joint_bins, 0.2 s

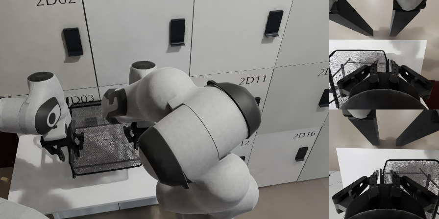R joints -11 -28 33 -160 25 132 135, 325 -124 181, -5 5 -100, -2 100 5, 38. L joints -29 -26 12 -162 2 135 114, 321 131 181, -5 -5 -100, -1 100 -5, 38. Camera -447 -60 1063, 72 -13 -68, -18 -98 0

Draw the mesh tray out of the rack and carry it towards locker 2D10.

128 129 129 128 128 129 128 115 127 128 129 128 128 128 128 115
